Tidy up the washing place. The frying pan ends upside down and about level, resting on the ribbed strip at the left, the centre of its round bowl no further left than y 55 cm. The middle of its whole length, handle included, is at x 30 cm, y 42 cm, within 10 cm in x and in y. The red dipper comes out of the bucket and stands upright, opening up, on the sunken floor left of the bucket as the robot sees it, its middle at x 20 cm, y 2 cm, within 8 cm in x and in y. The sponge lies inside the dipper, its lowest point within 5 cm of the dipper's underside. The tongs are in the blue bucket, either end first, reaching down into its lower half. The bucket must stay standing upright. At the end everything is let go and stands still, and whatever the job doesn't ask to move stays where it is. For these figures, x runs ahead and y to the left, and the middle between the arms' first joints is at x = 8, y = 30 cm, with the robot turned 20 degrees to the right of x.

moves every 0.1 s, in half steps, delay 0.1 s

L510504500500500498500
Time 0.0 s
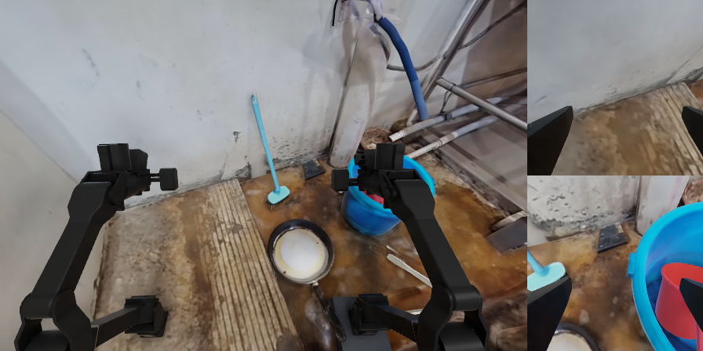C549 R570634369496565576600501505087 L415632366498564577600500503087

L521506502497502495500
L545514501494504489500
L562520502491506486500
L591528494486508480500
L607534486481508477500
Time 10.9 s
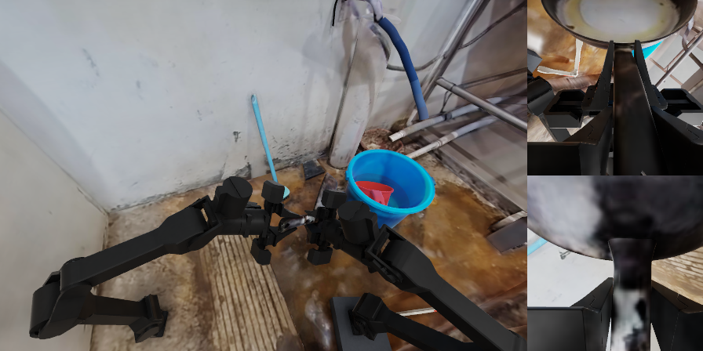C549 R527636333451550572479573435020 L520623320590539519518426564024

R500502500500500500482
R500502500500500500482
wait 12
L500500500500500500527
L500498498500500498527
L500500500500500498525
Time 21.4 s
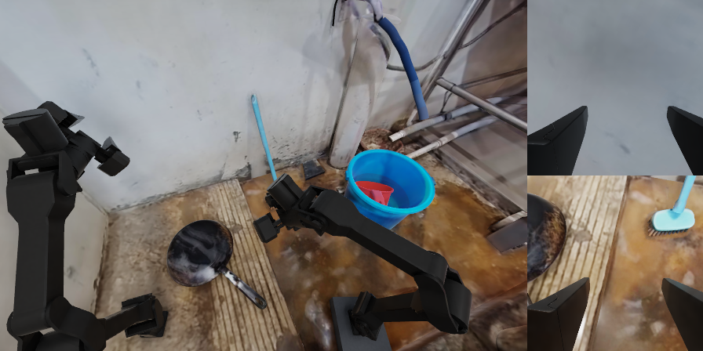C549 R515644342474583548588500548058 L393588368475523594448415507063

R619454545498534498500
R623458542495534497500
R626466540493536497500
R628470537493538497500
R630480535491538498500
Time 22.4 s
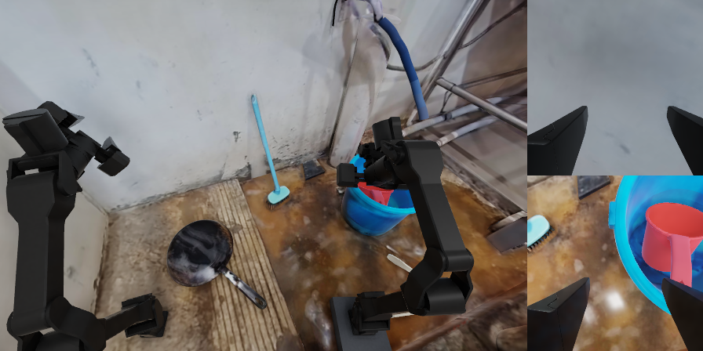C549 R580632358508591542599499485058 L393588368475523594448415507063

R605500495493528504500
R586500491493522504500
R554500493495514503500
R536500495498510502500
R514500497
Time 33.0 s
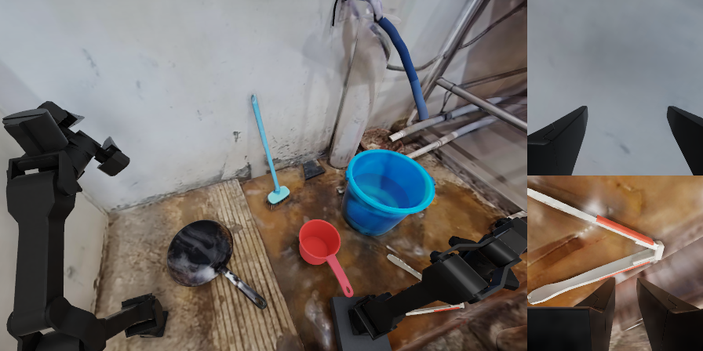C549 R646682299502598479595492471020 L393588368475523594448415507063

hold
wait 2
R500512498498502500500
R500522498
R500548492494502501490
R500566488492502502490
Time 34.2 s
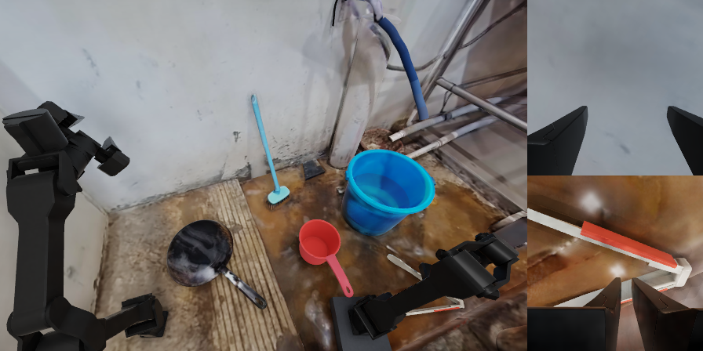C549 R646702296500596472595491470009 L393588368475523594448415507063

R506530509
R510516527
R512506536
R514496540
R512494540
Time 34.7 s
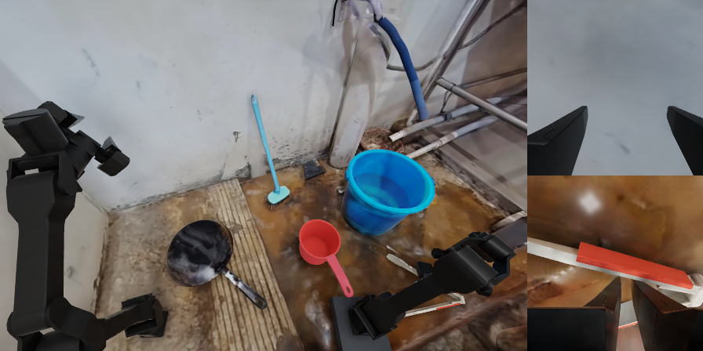C549 R648706301501596471595491471009 L393588368475523594448415507063

R506468521500502500500
R500444500500506500500
R502448491503524495508
R505460495504542491508
R508468500505562487521
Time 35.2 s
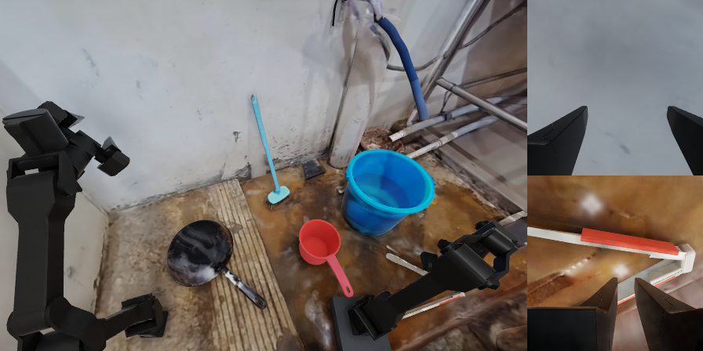C549 R650696303499596473589488457019 L393588368475523594448415507063

R511470502507572484517
R511470502507578486527
R511468502505582487516
R509468502505580487527
R506470501504578489515
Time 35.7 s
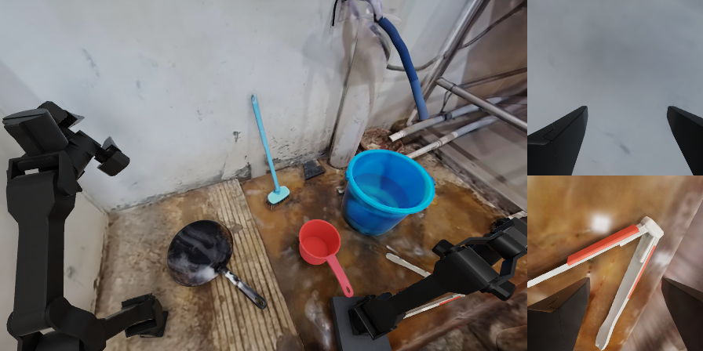C549 R652688303495598479541483410063 L393588368475523594448415507063

R506476499504566491519
R504478499503554493508
R502488500501536496509
R502492500502522498500
R500496500500510500500
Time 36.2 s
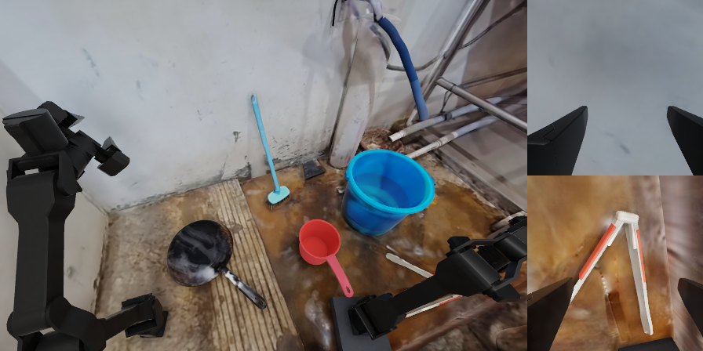C549 R653684303493598483501483402085 L393588368475523594448415507063

hold
hold
hold
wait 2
R502510502502496502500
R504520501505490505500
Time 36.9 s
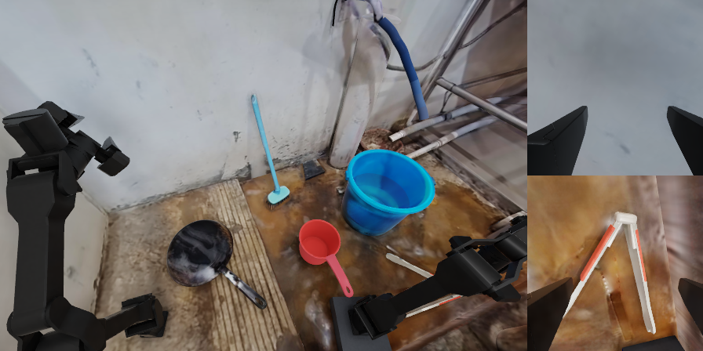C549 R653684303492598483500483402085 L393588368475523594448415507063

R504544501509478514500
R509560502512470520500
R504562501509474516500
R502556500506482509500
R495550497503492504500
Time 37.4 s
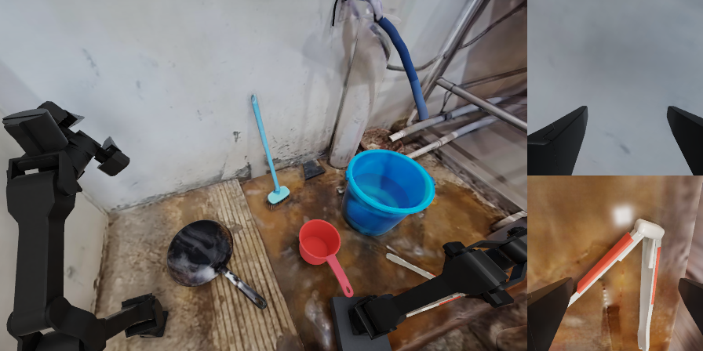C549 R654697304484598488520492402085 L393588368475523594448415507063

R493550493
R493540493
R495530497
R498516498500500500460
R498506498500500502460
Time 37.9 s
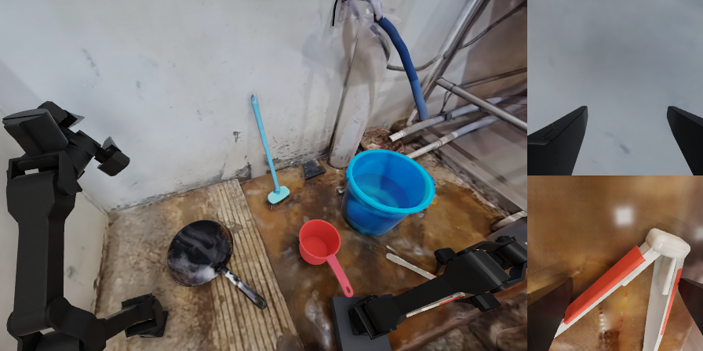C549 R653705303483598489521493403072 L393588368475523594448415507063

R500502498500500500460
R500500498500500500460
R500502500500500500470
R498500500500500500479
R498500500500500500482
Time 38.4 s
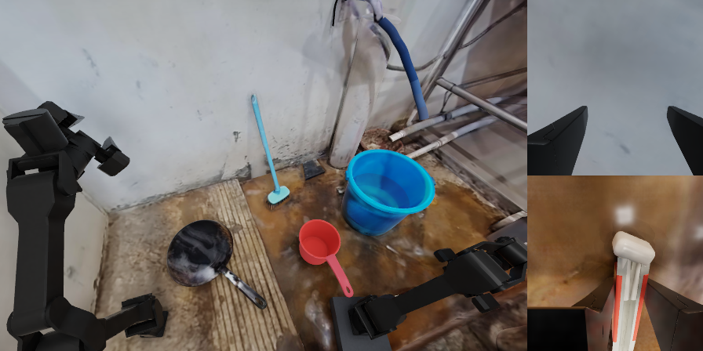C549 R653705303483598489521493402019 L393588368475523594448415507063

R498502500500498502482
R500502500500500502482
R502500500
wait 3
R500490500
R500478500
R504454501
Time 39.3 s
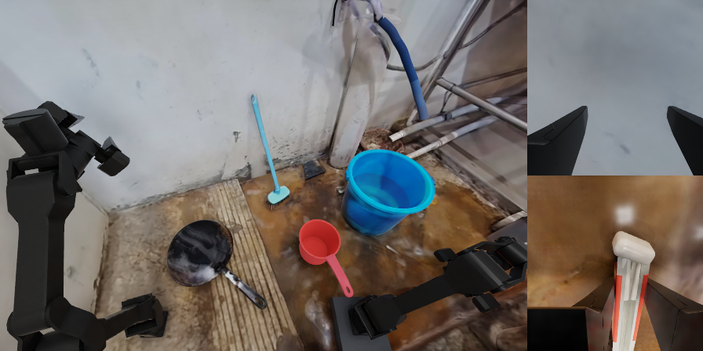C549 R653704303483598489521493403019 L393588368475523594448415507063

R505432503500498498490
R508416517502496491490
R508408529505492487490
R508396549512486477490
R507386562514482471490
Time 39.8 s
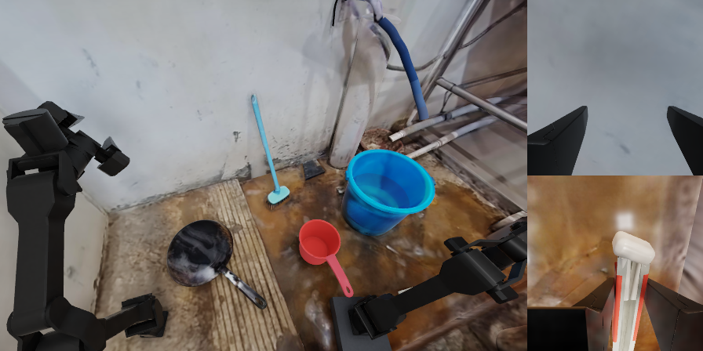C549 R654684308491599491526494404019 L393588368475523594448415507063

R498382568516480468490
R494382571518478468490
R483380567520478467490
R474378561520480467490
R466378556524480467490
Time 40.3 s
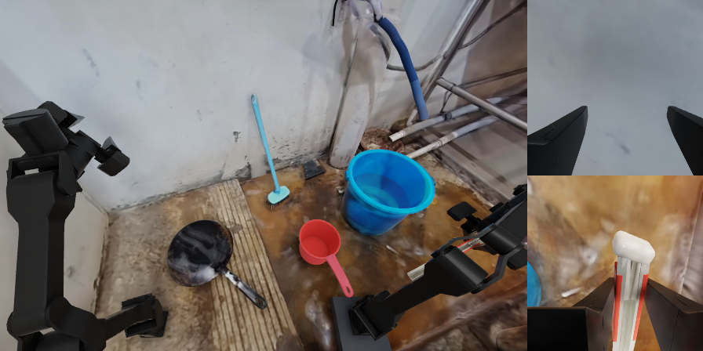C549 R652655325519598508542500409019 L393588368475523594448415507063

R464376552526482468490
R461374547528482468490
R458374543530484467490
R454374536532486467490
R452372534536486466490
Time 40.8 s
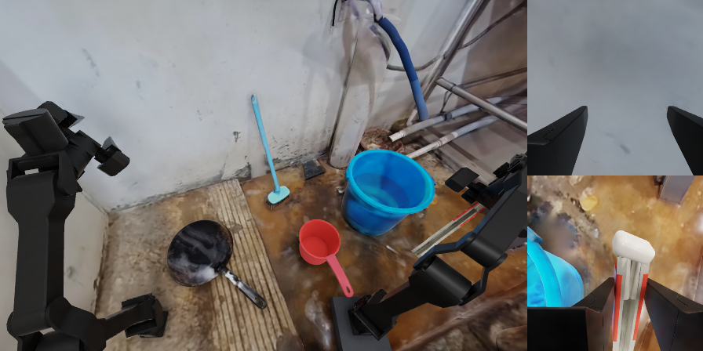C549 R643625337541584535557507418019 L393588368475523594448415507063

R450370526538486468490
R449368521541486469490
R446370515543486471490
R442372516545486470490
R448406537540482477490
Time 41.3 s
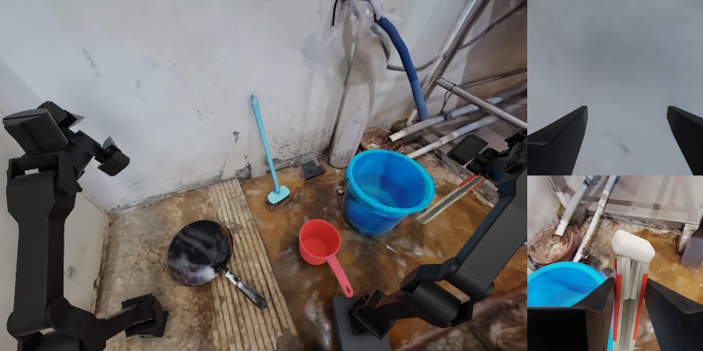C549 R630593344554553566569517430019 L393588368475523594448415507063

R455440558534476485490
R475512579516478497490
R491566588501480504490
R497596586493484506490
R497604584491484504490
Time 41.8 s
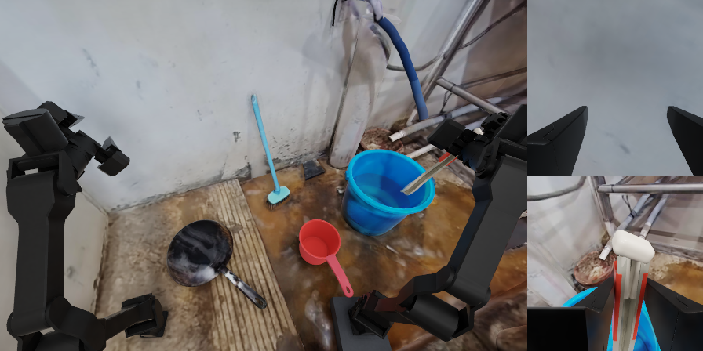C549 R625598363542543580580523445019 L393588368475523594448415507063

R489600578488484500490
R486598572487484498490
R483592567487486495490
R479590566486484493490
R476592562487484488490
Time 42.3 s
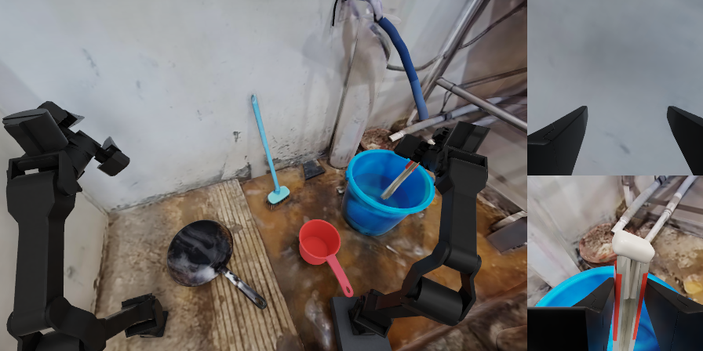C549 R621624381532552579588516455019 L393588368475523594448415507063

R473592559487484486490
R471588549487486486490
R473584540489488488490
R479570527494490491490
R485558517497494495490
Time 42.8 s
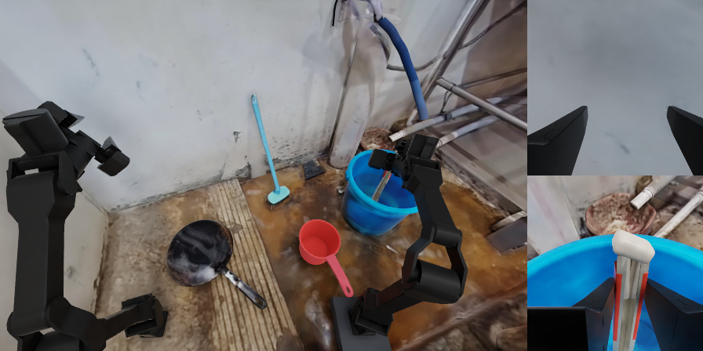C549 R614646393526557578594503466019 L393588368475523594448415507063

R493550506
R498548502
R500538500
R502528500
R500510500
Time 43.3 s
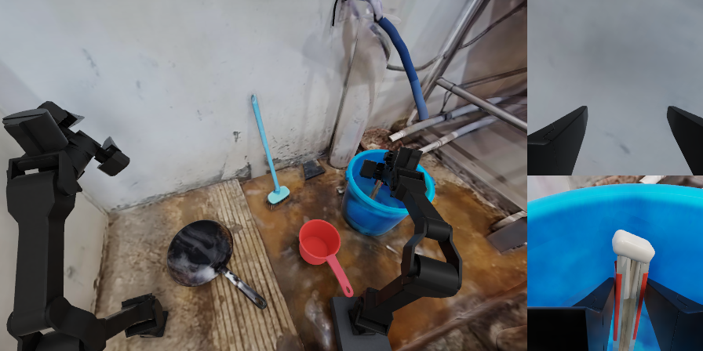C549 R613657393526557578594502467019 L393588368475523594448415507063

hold
hold
hold
hold
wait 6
R500502500500500500540
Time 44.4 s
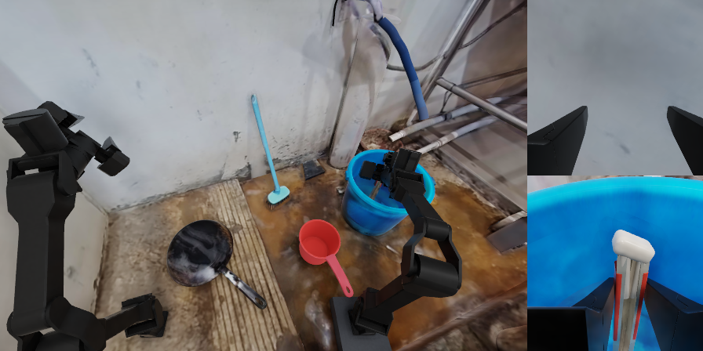C549 R613657394527557578594502466019 L393588368475523594448415507063

R500502500498500500540
R500500500500500500540
R500502500500498500531
R500502500500500500511
R498500500500500500506
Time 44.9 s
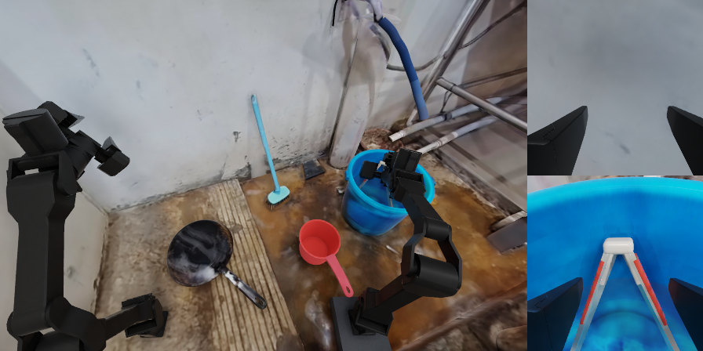C549 R614657393527557578594502466078 L393588368475523594448415507063

hold
hold
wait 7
R500488498
R499478496
R496454493500500500507
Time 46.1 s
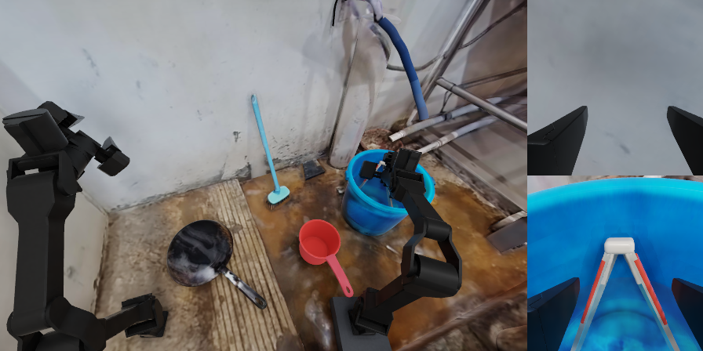C549 R613655393527557578594502467074 L393588368475523594448415507063

R495432487500500498507
R514416477498506500508
R530412467496510503500
R569430449491524508500
R595452434490534510500
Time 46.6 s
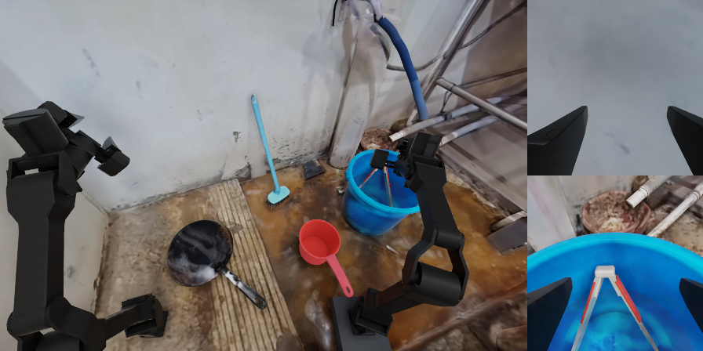C549 R619637386531559574591502460086 L393588368475523594448415507063

R606472419488540513500
R603480414490540512500
R595484407492540510500
R590486400493540507500
R582486391493538507500
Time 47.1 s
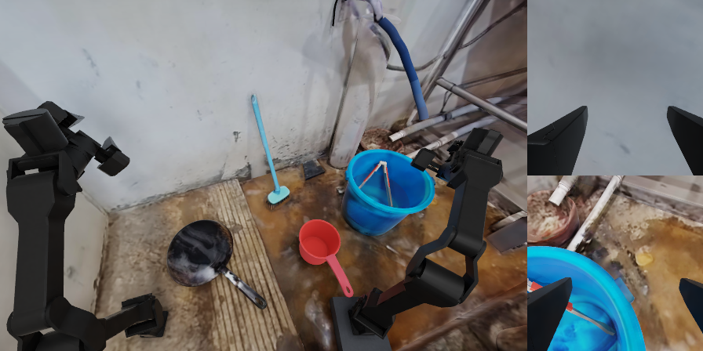C549 R644632364548569554571505430086 L393588368475523594448415507063

R575486387495538507500
R565486381499540506500
R557488380499540506500
R550490375499540504500
R545490370499540504500
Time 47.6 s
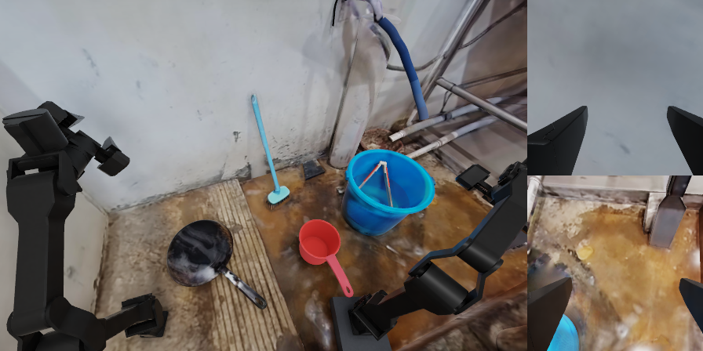C549 R660628334560573534543506410086 L393588368475523594448415507063

R536494368501540504500
R532496369501542504500
R526500368501542504500
R520500367501542504500
R515502364500542502500
